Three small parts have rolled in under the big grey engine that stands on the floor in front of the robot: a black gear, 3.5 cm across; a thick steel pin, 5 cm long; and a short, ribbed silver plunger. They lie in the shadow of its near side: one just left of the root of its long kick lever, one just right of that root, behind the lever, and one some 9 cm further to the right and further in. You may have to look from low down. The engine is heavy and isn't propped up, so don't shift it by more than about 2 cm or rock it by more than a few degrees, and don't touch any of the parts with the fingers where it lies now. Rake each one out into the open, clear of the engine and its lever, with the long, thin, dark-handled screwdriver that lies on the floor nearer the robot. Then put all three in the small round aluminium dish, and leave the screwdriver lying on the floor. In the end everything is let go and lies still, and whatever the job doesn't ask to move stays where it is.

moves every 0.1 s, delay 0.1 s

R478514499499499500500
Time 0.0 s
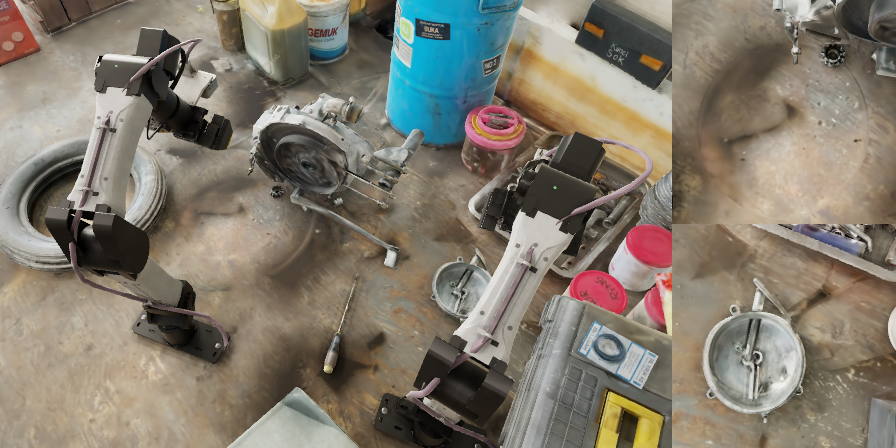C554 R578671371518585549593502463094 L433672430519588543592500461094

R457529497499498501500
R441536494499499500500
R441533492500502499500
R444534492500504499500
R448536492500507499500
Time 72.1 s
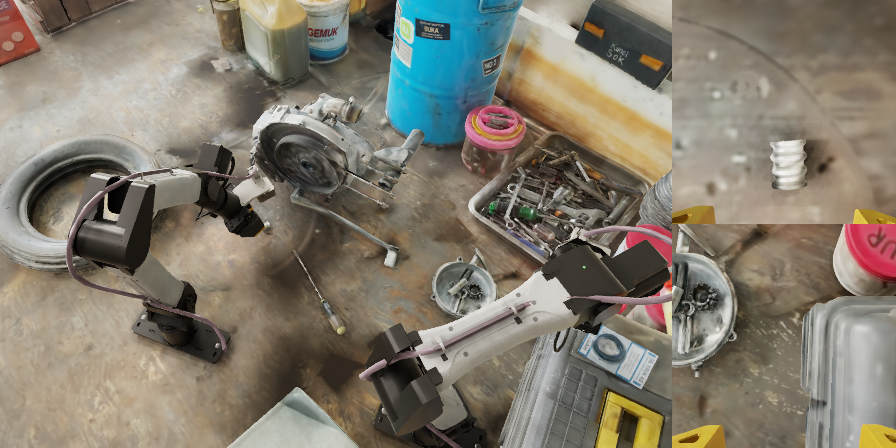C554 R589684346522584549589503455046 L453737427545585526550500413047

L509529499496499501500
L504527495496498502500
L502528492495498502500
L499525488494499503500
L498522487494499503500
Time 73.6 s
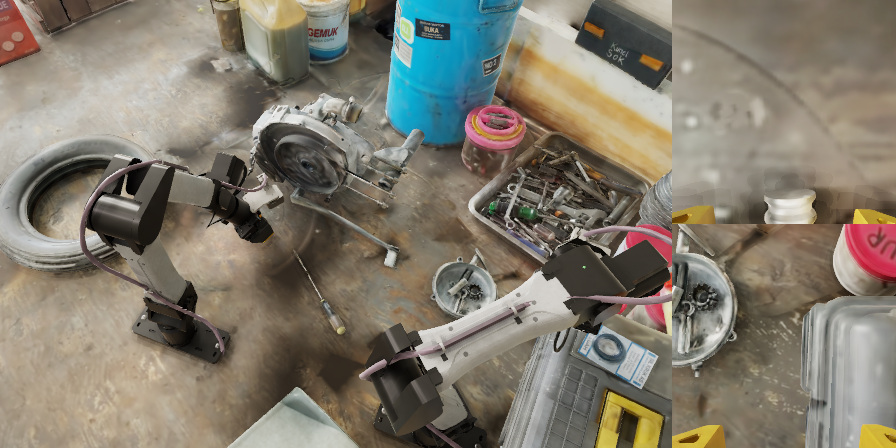C554 R589684346522584549589503455046 L457746430545586526551499414047

hold
hold
L500500500500500500460
L500500500500500500460
L500500500500500500478
L500500499500500500484
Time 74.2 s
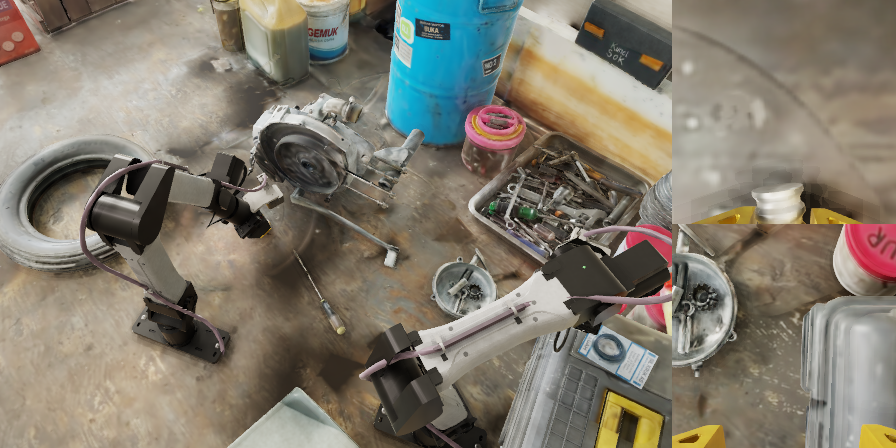C554 R589684346522584549589503455046 L457746430545586526551499414017

L500500499500500500484
L500499500500500500484
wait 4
L499481497
L497463494
L507451493503502499490
L521443502509504497490
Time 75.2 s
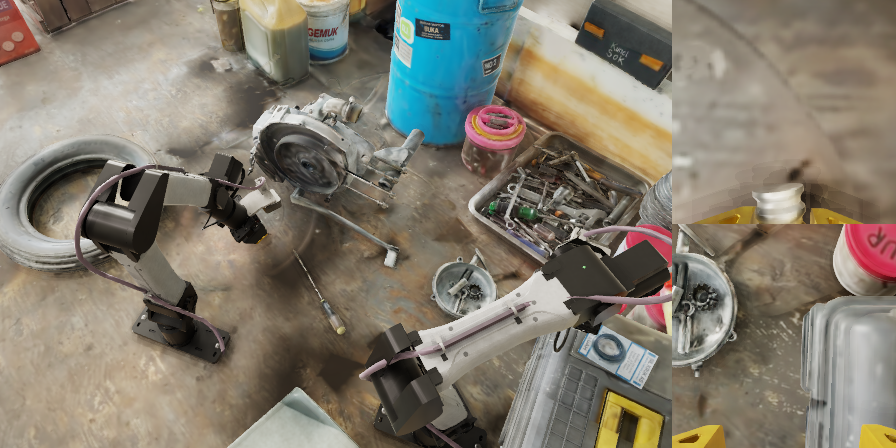C554 R589684346522584549589503455046 L455744424543588519551494414017

L542451492508509497490
L554462480506512497490
L563470473504513498490
L565472471504512498490
L567472472504512497490
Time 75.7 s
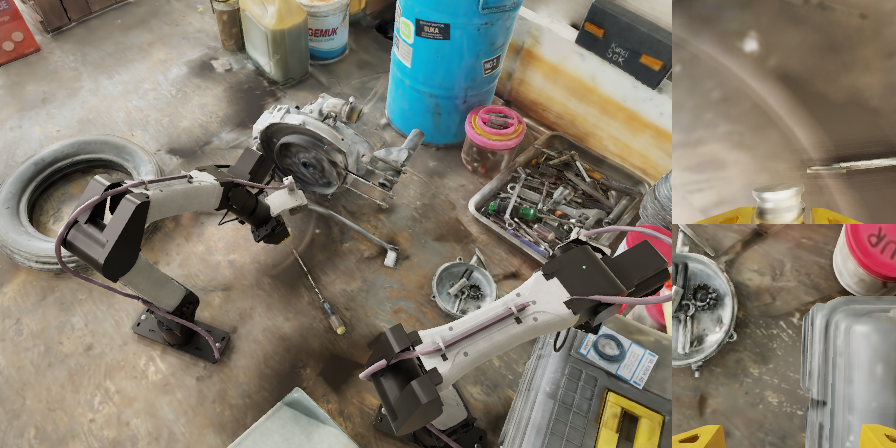C554 R589684346522584549589503455046 L474731413547587514532497405017

L567475472502511497490
L567481473501510499490
L569483473501510499490
L571486475502509498490
L573488477502509498490
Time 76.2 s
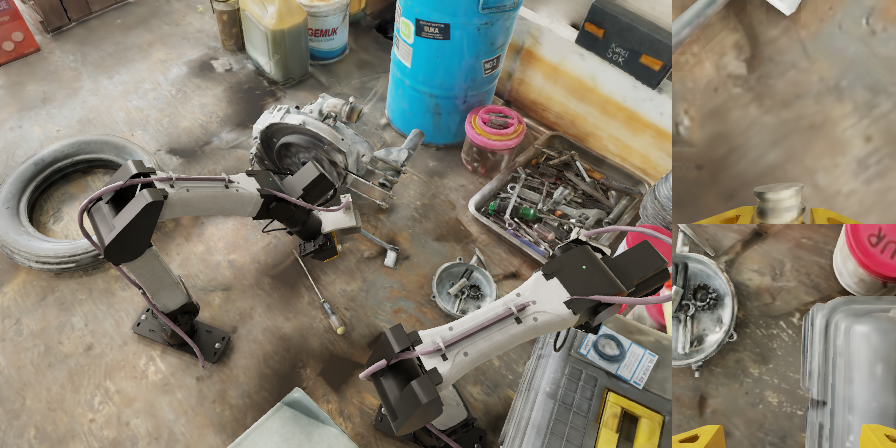C554 R589684346522584549589503455046 L499726399550587505512498401017

L575492479502508498490
L578494481502508497490
L578497482501507498490
L578498482501507498490
L579499482501507497490
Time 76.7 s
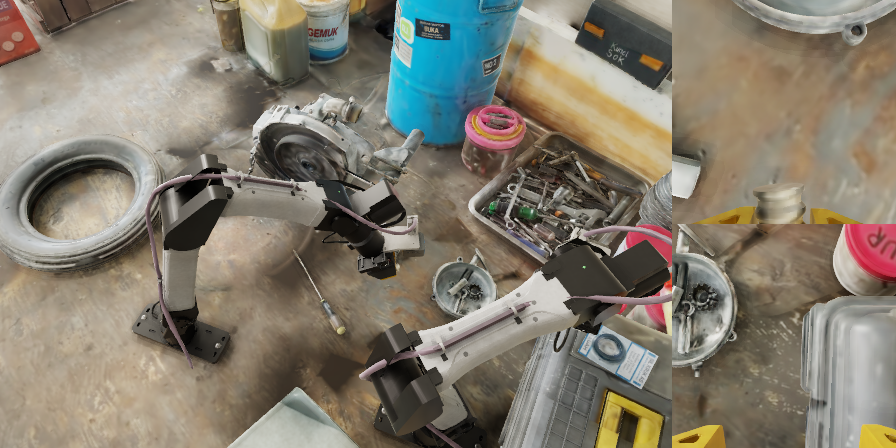C554 R589684346522584549589503455046 L533727386549587496495498400017

L579499481501508497490
L578500481501508497490
L576501481501508497490
L560506486501506497490
L545510490501504496490
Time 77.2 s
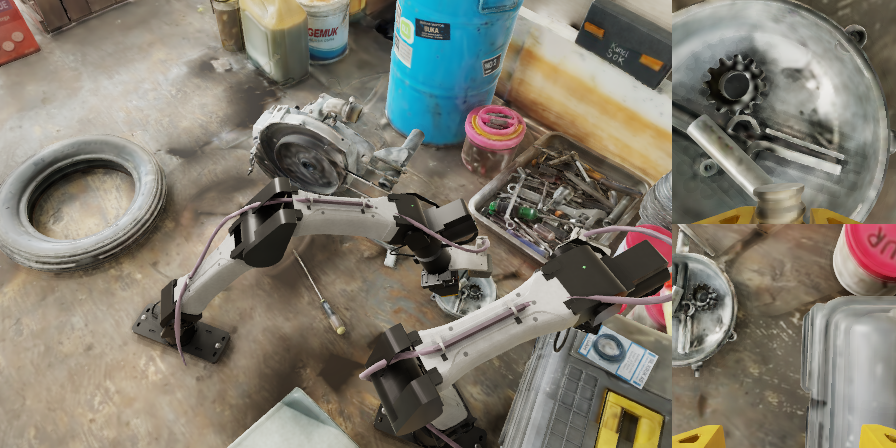C554 R589684346522584549589503455046 L563731378548587490484498401017

L525506496501502497490
L513500499501501497490
L508494500
L507492500501501497490
L507492500501501497490
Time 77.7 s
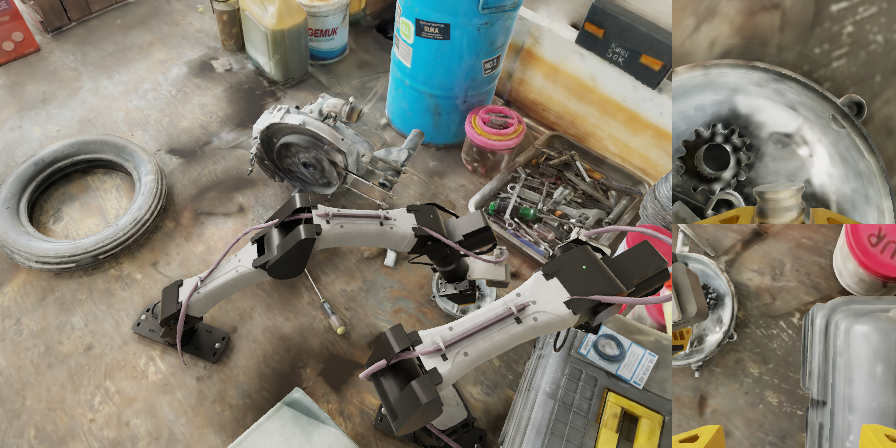C554 R589684346522584549589503455046 L570735376548587490482498402017

L507492500501501497490
L506494500
L503499500
L501502499
L499504499
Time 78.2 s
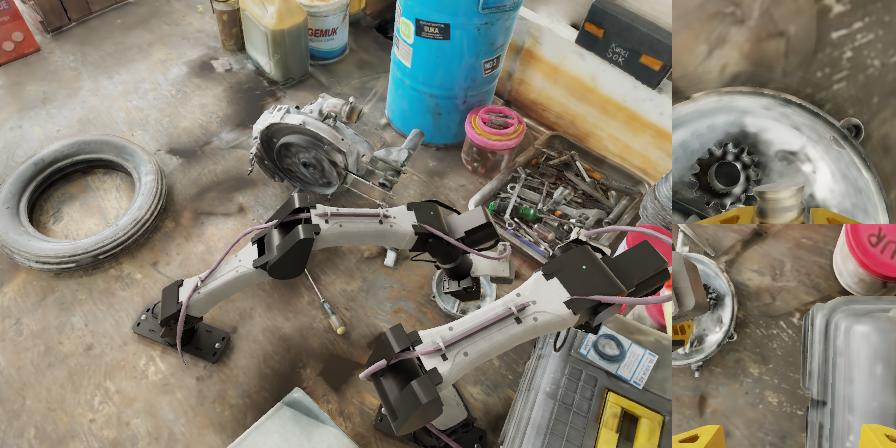C554 R589684346522584549589503455046 L572732376551585490482499402017

L499503500
L499501500
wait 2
L500509499
L501518497
L500523497
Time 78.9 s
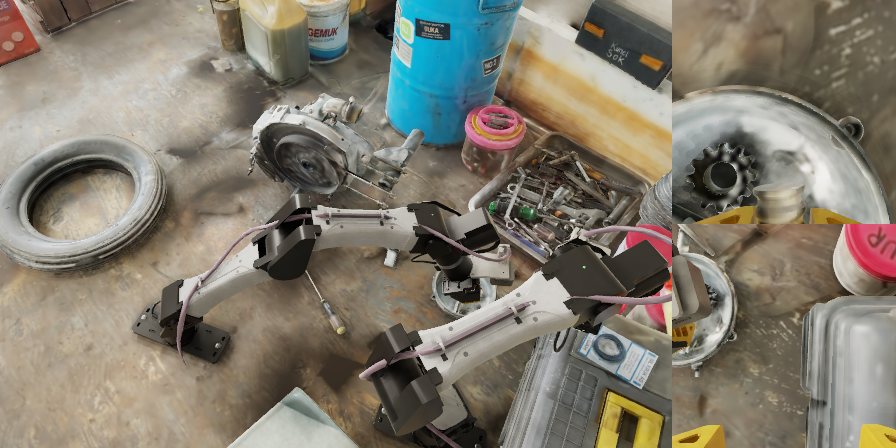C554 R589684346522584549589503455046 L573733376552585490481500402017

L496528497500500503490
L495523498500499504490
L496516500
L496511501500499502514
L497508500499499501512
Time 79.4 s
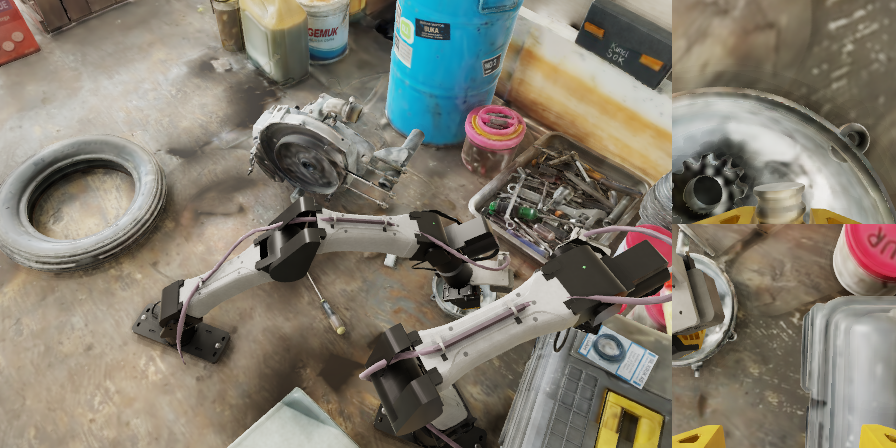C554 R589684346522584549589503455046 L573738375551585490481500402017

L497508500499499501510
L496508500
L496506500
L498502500
L498479501
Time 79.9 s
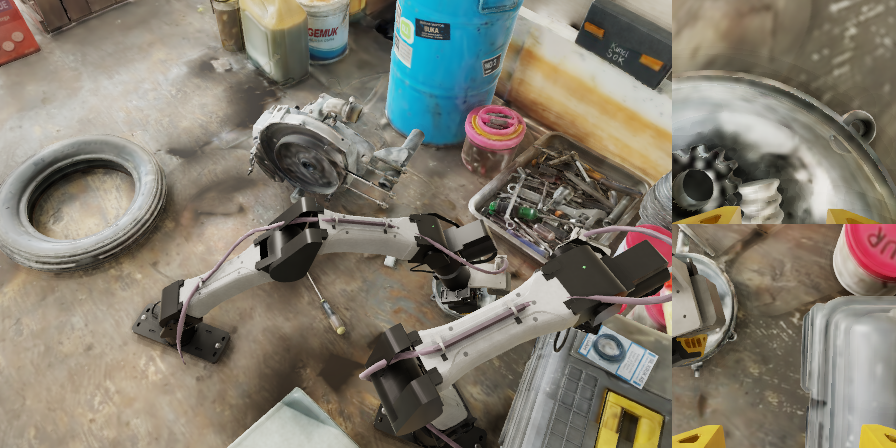C554 R589684346522584549589503455046 L572741375550586490481499402028

L498457501
L493440503
L495427505501500494500
L483425507501500492516
L474422508501501490516
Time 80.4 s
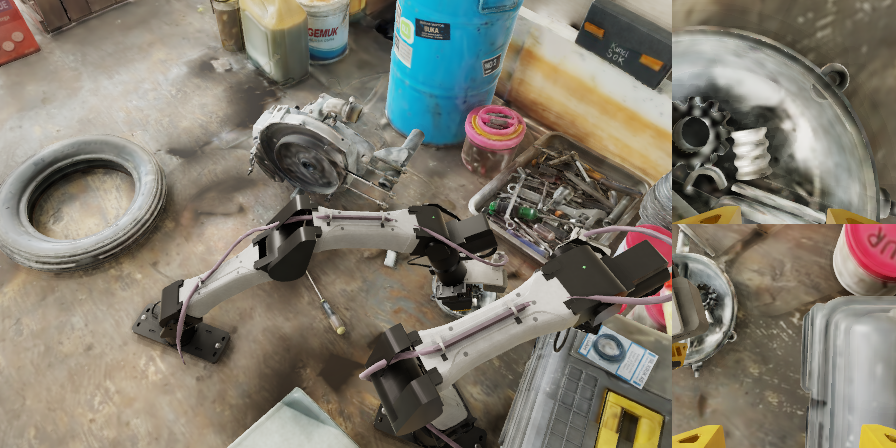C554 R589684346522584549589503455046 L567734374543590489482497402033

L462426511501501491520
L457436513501501492513
L471457510501501494506
L486473505500501496500
L496485501500502497500
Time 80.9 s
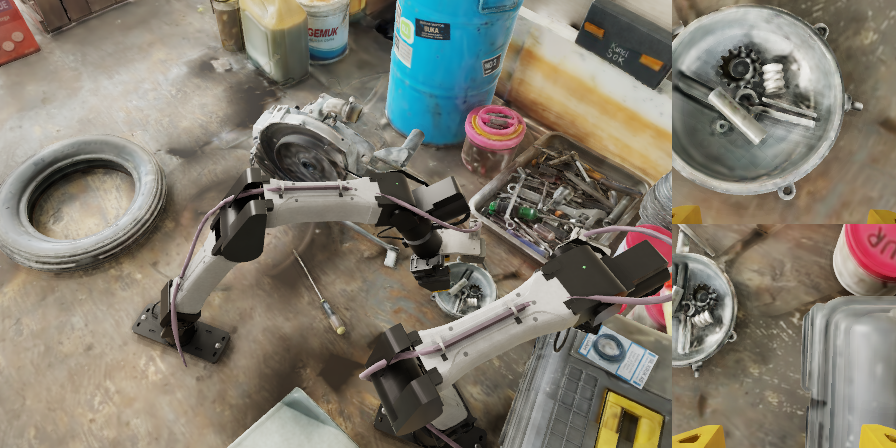C554 R589684346522584549589503455046 L554714377548587491483499402056

L497489501500502498500
L497489501500502498500
L497488501499502497500
L497488501
L498488501
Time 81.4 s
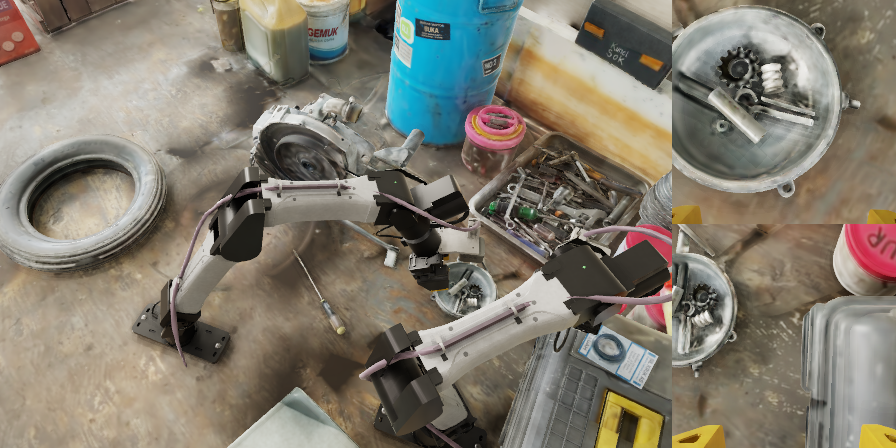C554 R589684346522584549589503455046 L553714377548587490481499402056

L500489501
L500493500
L501497500
hold
hold
